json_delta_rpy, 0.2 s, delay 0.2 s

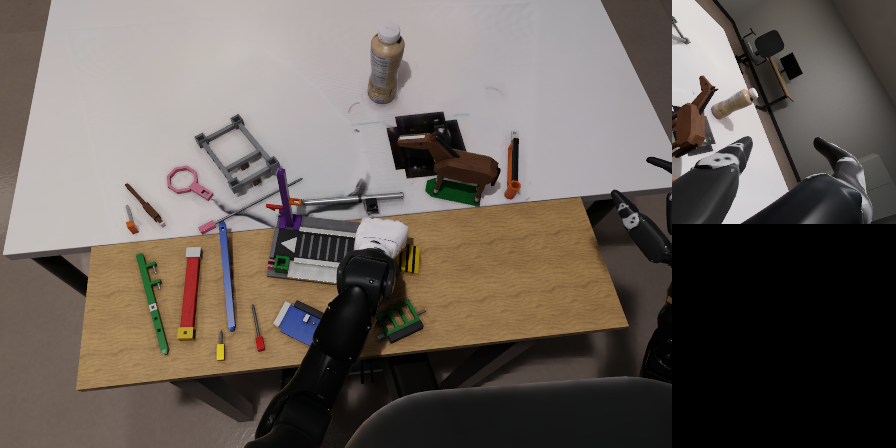R 427 -340 317, 85 53 -2, 26 -38 89, 51, tips -1 82 174, -2 148 179, -14 100 120, -32 100 119, -50 102 118. L 465 -73 22, -6 -28 -96, 98 -20 0, 51, tips -2 91 167, -6 154 175, 7 102 116, 26 106 115, 44 111 111. Camera 117 64 872, 44 -3 -90, -8 -100 0

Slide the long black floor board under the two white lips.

{"right": {"grip": 0.50}, "left": {"position": {"x": -0.1, "y": -0.3, "z": -2.4}, "grip": 0.03}}
